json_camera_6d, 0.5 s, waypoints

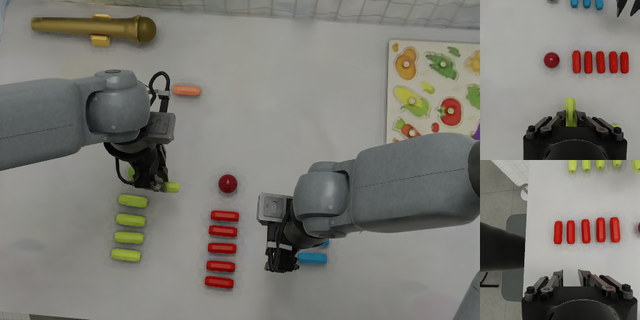R 49 171 1241, -23 40 89, 5 -90 43, 27. L -132 45 1271, 18 41 89, -10 91 -40, 17. Camera 1331, 0 -23 -97
{"right": {"position": [0.049, 0.171, 1.241], "rotation": [-0.971, -0.147, -0.188, 0.054, -0.903, 0.425], "gripper": 0.027}, "left": {"position": [-0.132, 0.045, 1.271], "rotation": [0.978, 0.019, -0.207, -0.102, 0.911, -0.400], "gripper": 0.017}}

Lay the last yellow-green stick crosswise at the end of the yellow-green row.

{"right": {"position": [0.112, 0.129, 1.249], "rotation": [-0.989, -0.129, -0.076, 0.069, -0.843, 0.533], "gripper": 0.027}, "left": {"position": [-0.202, 0.182, 1.261], "rotation": [0.985, 0.008, -0.173, -0.092, 0.869, -0.485], "gripper": 0.000}}
